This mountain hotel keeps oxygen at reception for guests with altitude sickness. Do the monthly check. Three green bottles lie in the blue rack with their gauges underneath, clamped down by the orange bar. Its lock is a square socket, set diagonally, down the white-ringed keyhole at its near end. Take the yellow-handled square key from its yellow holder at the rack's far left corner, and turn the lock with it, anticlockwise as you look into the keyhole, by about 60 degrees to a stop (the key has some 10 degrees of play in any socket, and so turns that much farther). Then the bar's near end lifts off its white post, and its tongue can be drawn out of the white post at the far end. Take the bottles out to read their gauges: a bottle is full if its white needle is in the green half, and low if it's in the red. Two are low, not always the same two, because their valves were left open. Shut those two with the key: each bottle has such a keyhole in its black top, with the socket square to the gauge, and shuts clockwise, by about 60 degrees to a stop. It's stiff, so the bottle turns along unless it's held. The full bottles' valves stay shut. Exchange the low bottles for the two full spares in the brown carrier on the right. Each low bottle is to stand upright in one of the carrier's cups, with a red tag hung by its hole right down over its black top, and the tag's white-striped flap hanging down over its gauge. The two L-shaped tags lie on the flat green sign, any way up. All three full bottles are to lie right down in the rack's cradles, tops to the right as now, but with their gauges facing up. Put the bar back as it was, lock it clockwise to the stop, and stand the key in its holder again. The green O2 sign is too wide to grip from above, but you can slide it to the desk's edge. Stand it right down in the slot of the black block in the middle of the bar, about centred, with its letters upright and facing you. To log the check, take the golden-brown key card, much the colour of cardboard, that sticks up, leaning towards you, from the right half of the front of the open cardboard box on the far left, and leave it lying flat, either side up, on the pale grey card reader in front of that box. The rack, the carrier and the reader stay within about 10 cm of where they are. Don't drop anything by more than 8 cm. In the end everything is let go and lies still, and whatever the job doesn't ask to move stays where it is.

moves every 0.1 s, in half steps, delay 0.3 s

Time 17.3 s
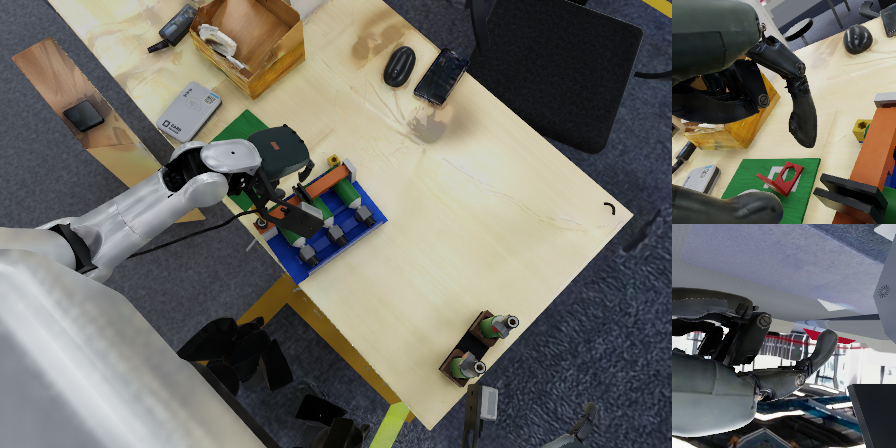C573 R577682229548582532564443551097e492665165 L481696329500600499421500439036e402663288

hold
hold
hold
hold
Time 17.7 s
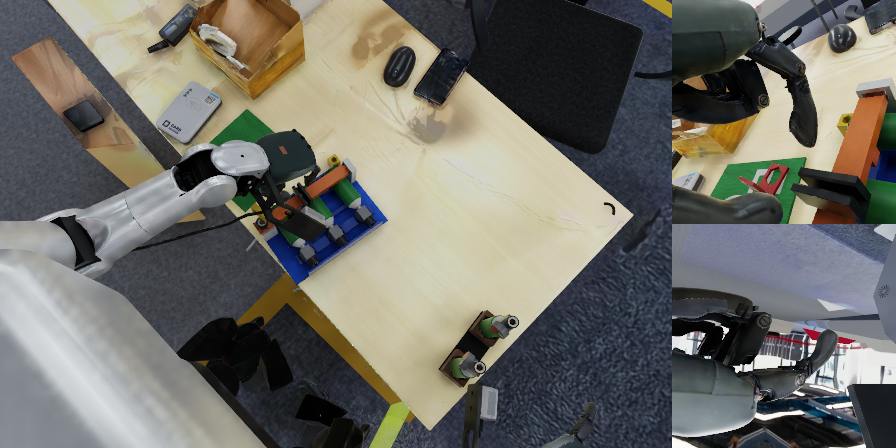C573 R577682229548582532564443551097e492665165 L482698329500600500419500441037e402663291

L506512503
L508520506
L510532507500498500500
L510542507
L504538501
L503528500
L501516499500500500460
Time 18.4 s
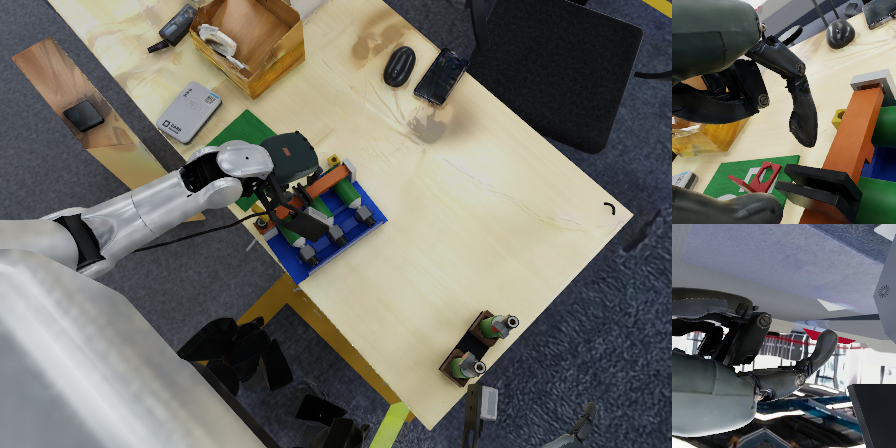C573 R577682229548582532564443551097e492665165 L483705331500600500419500441037e403663291

L501504499500500500460
L501500499500500500488
L501500499500500500488
L501500499500500500488
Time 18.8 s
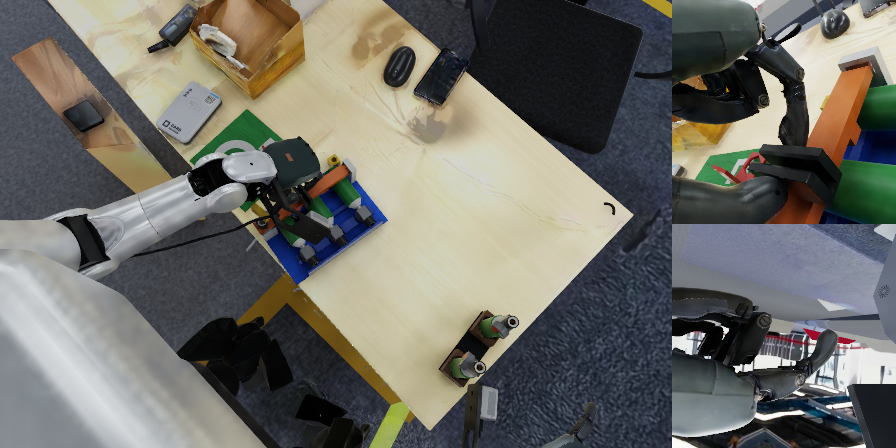C573 R577682229548582532564443551097e492665165 L483708331500600500419500441017e404663291

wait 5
L500496500497500503490
L501492501496500507490
L499490499496500507490
L496490499496500504490
L492492494
L487492493
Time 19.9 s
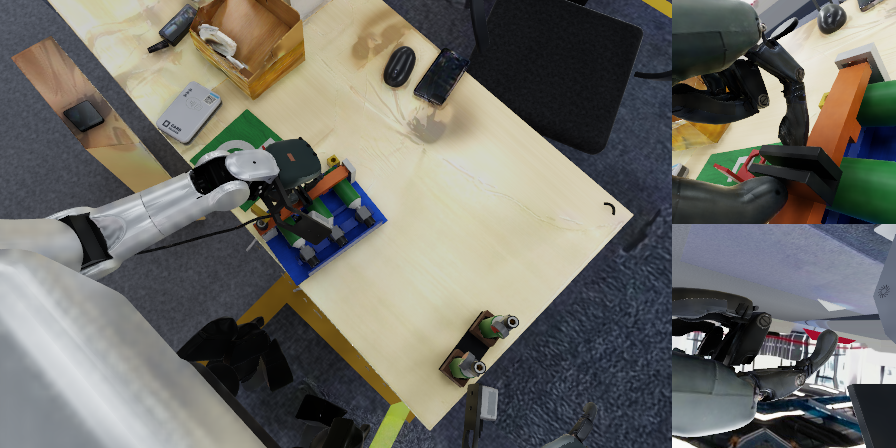C573 R577682229548582532564443551097e492665165 L483708330495600498419495441017e405663291

L487480496
L492462500
L499454504
L501458504
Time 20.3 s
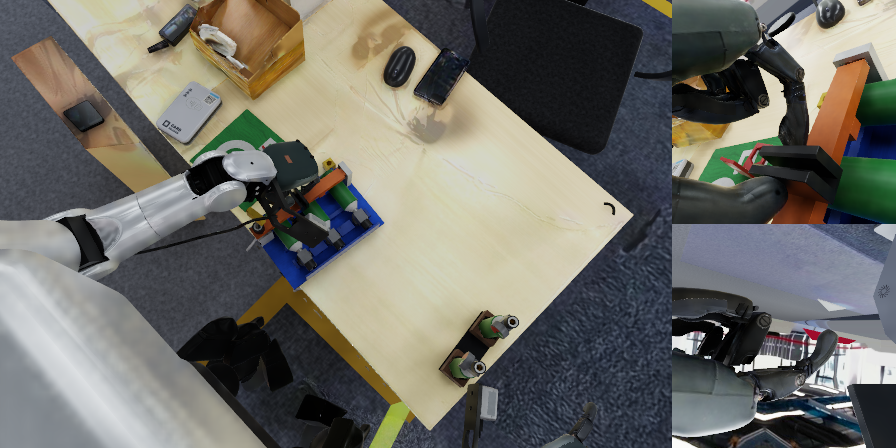C573 R577682229548582532564443551097e492665165 L481706328493600496419492442017e404663291

L503474506
L503486506
L503490506
L503492506
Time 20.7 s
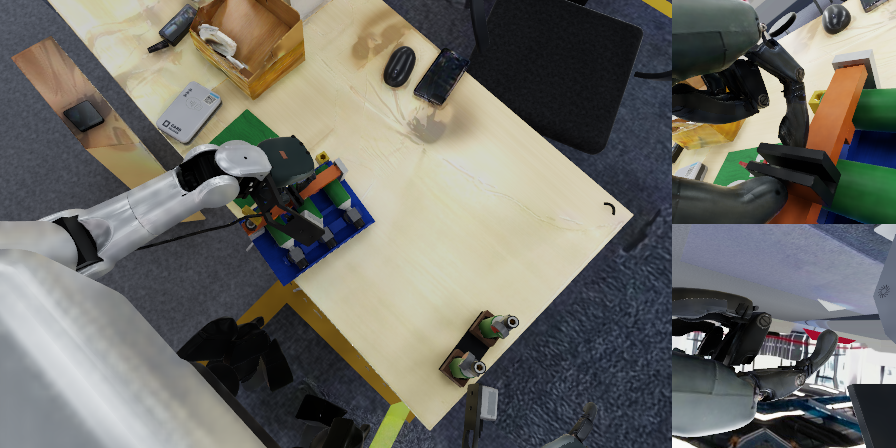C573 R577682229548582532564443551097e492665165 L480700328494600496419492442017e403663290

L503492506
L503492506
L503492506
L503496503
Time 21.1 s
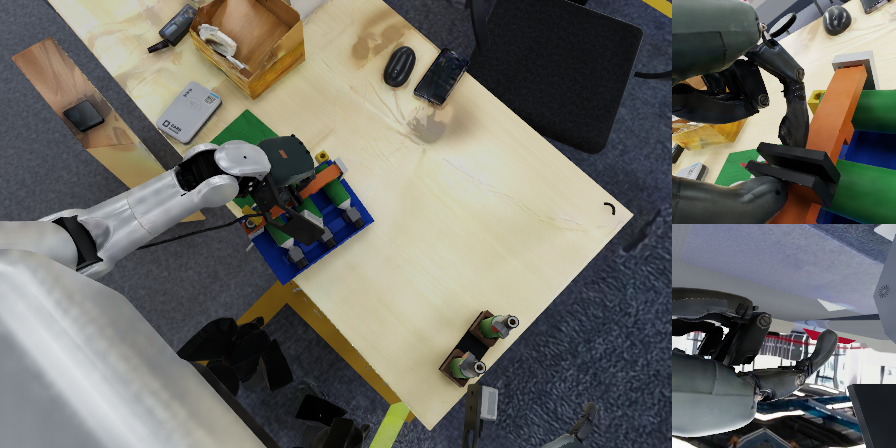C573 R577682229548582532564443551097e492665165 L480700328494600496419493441017e402663290

L503496503
hold
hold
hold
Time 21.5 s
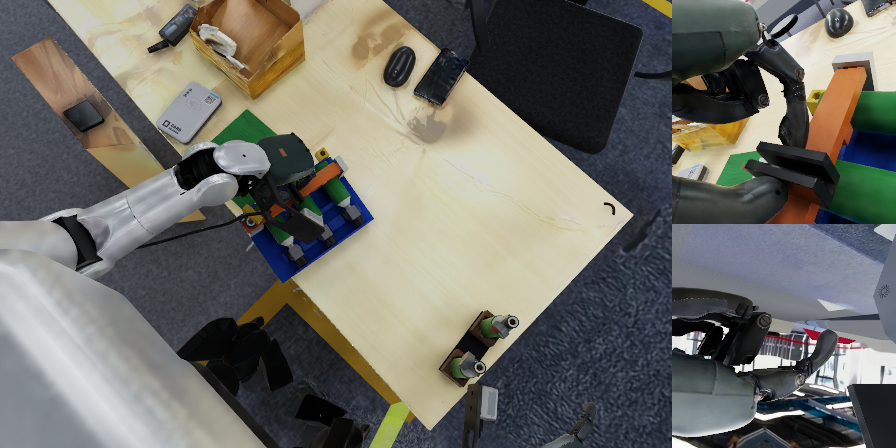C573 R577682229548582532564443551097e492665165 L480699328495600496419493441017e402663291

hold
L489494511500496497490
L476490524500494494490
L447482552501486490490
L429476570502482487490
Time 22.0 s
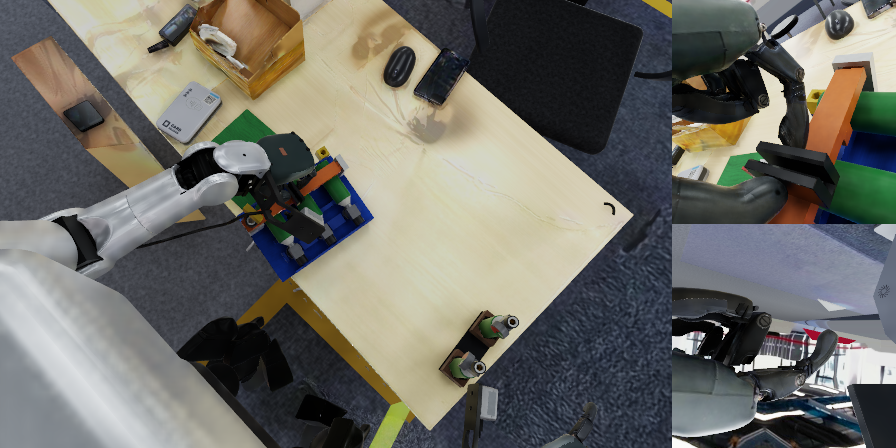C573 R577682229548582532564443551097e492665165 L479698330496600496420495440017e400662291

L423492587497482489490
L427510589493486490490
L429534593490490493490
L430548594487492496490
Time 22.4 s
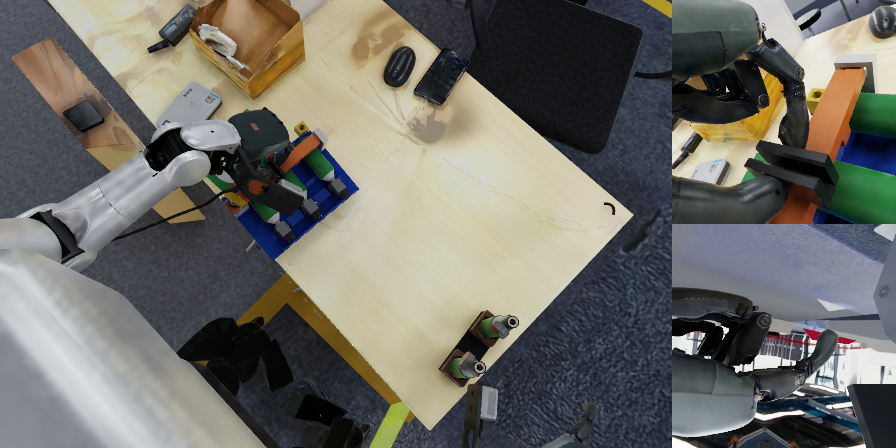C573 R577682229548582532564443551097e492665165 L468695343505600496426501432017e394661294

L444560575489492500490
L447578555491492506490
L500500500500500500490
L500500500500500500490
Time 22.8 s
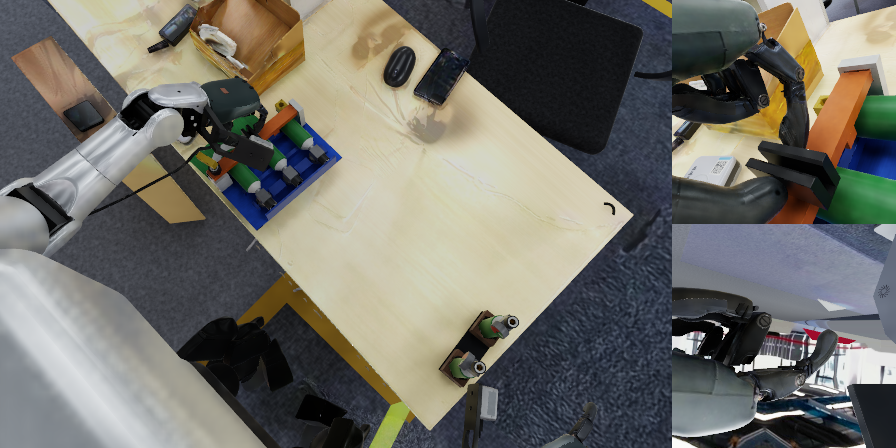C573 R577682229548582532564443551097e492665165 L460696358514599493429505430018e391657300

L502512484
L499508487
L499506490
L494510494
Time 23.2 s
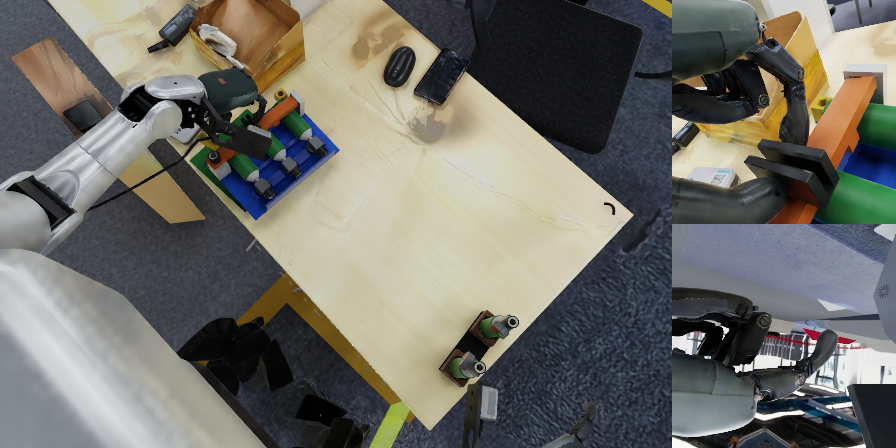C573 R577682229548582532564443551097e492665165 L460697361517598492429507430018e391657302

L494510494
L494512494
L494502494
L496492496
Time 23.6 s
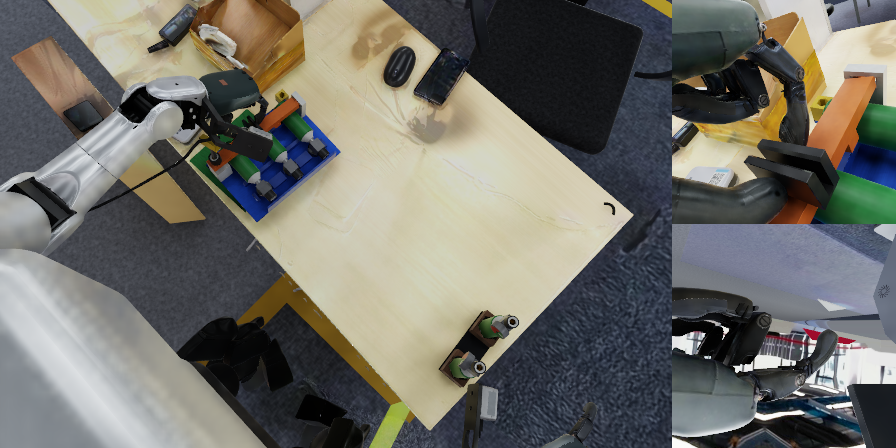C573 R577682229548582532564443551097e492665165 L460697360517598492429507430018e391657301

L500484497
L501482499
L513488482
L527492468501502499490
L537496458500506497490
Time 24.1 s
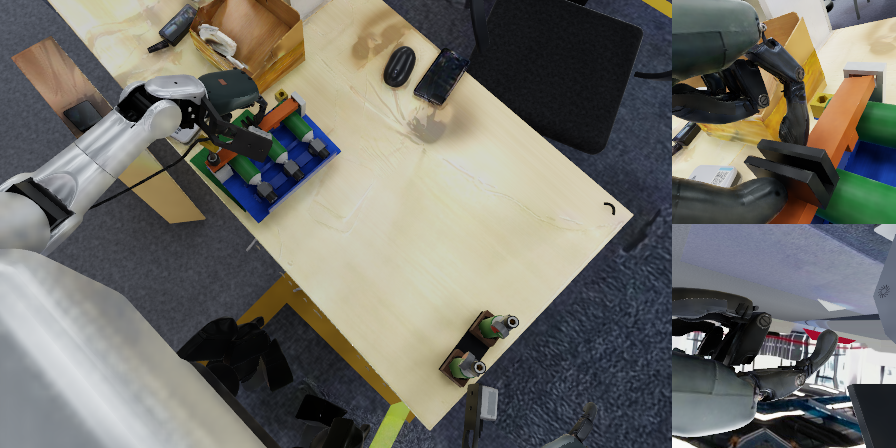C573 R577682229548582532564443551097e492665165 L460695359516598491429505430018e391657301

L540498455
L539500454500504500490
L539500454
L539498454500504500490
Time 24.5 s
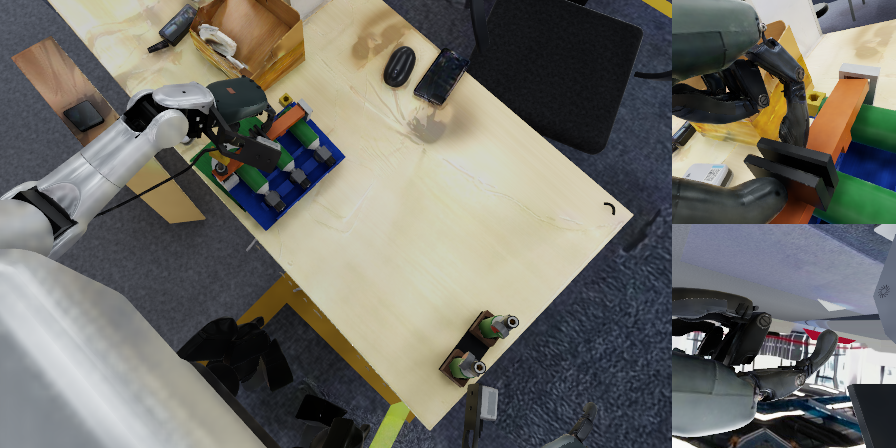C573 R577682229548582532564443551097e492665165 L466694352516598491428505431018e393659298

L539498454500506497490
L540498452500506497490
L540498455
L541496454501504499490
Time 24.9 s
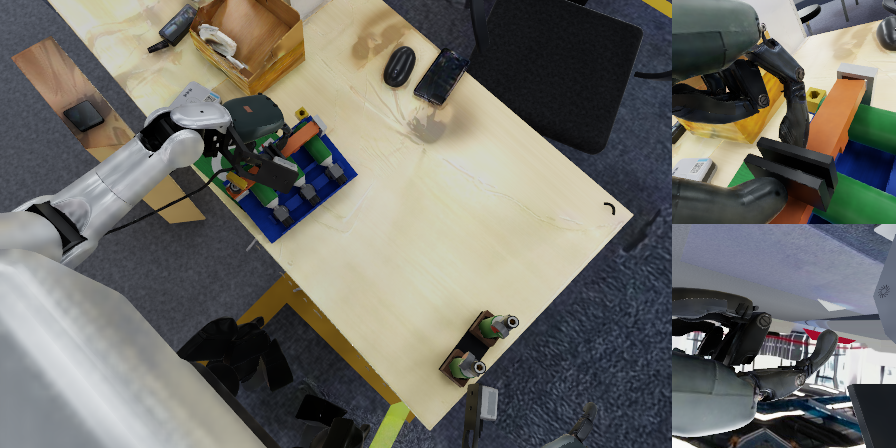C573 R577682229548582532564443551097e492665165 L473694343515598490426505433018e397661293

L540496452
L536502456499504499490
L531506463
L519512479
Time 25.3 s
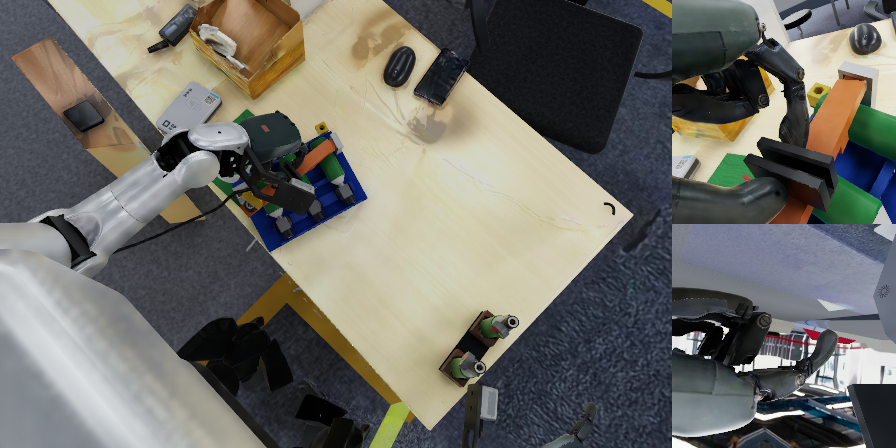C573 R577682229548582532564443551097e492665165 L481694334515598491425505434018e400663289

L510516490500502497490
L504520499
L503522497
L501512499
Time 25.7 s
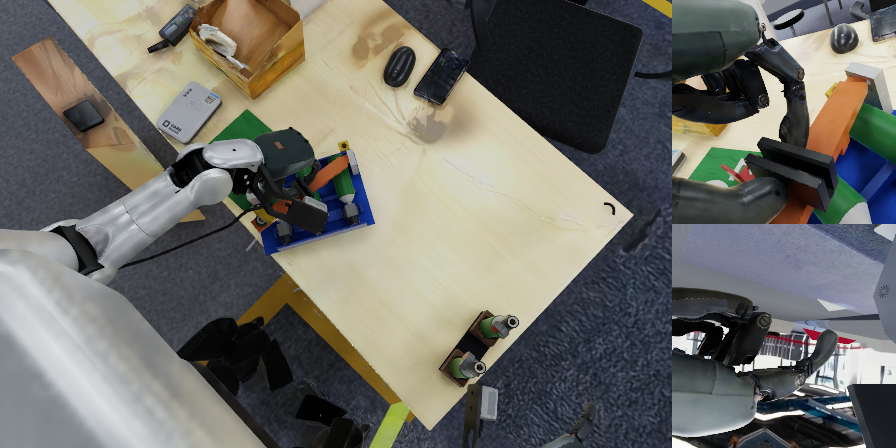C573 R577682229548582532564443551097e492665165 L484697329515598490424505435018e403664286

L500506497
L500504497
L500504497
L500504497
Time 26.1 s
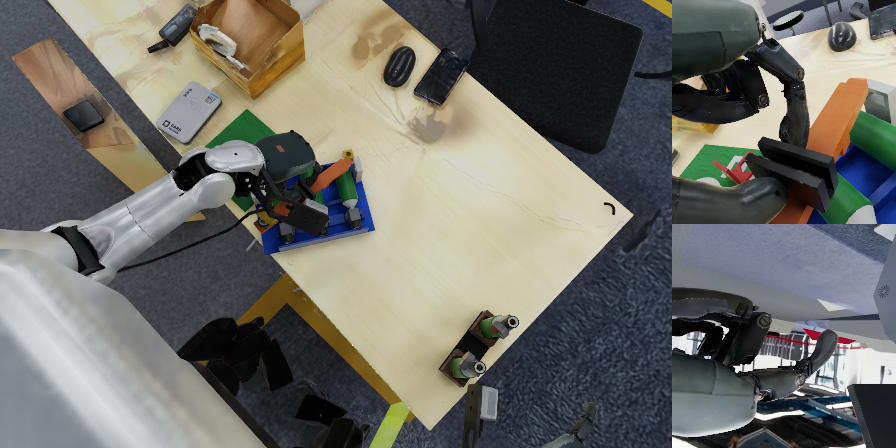C573 R577682229548582532564443551097e492665165 L485699329516598490424506435018e403664286

hold
hold
hold
hold
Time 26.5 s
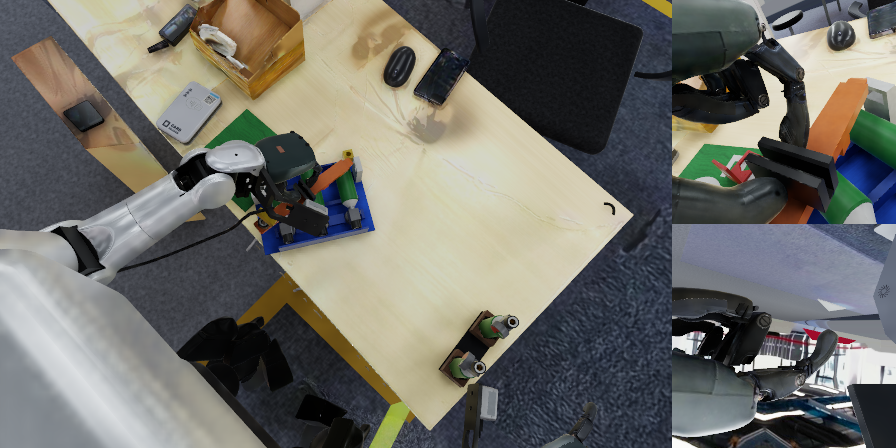C573 R577682229548582532564443551097e492665165 L485700329516598490424505436018e401664287

L487496513
L474492525501502499490
L440488562503502497490
L413488586503502494490
L405504597500502494490
L415518587494504494490
L416526591492504491490
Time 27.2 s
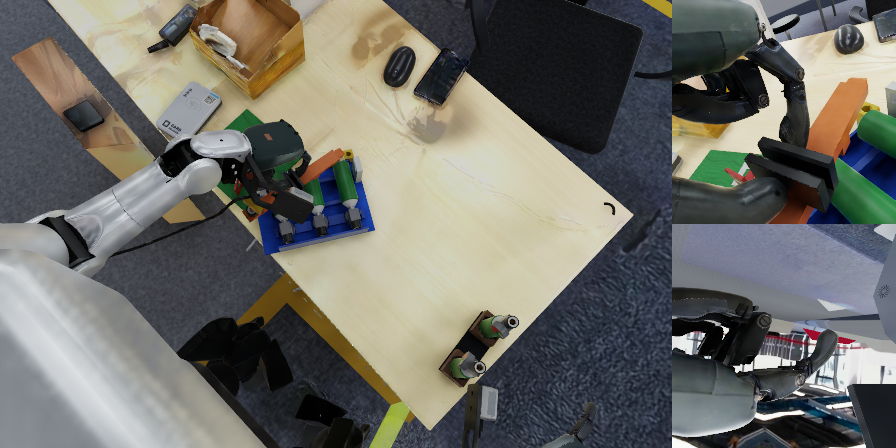C573 R577682229548582532564443551097e492665165 L475697339519598490422509438018e396661292

L414528598490504490490
L434542573494502494490
L463550545
L486560514
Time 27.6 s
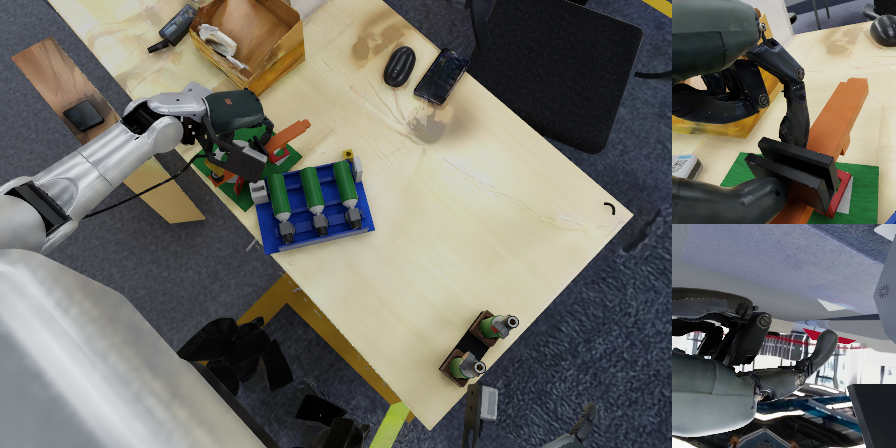C573 R577682229548582532564443551097e492665165 L458703357525595483420510441018e390656302

L497560503
L503542497e525492520
L503522500e513490518
L497508506500500503531
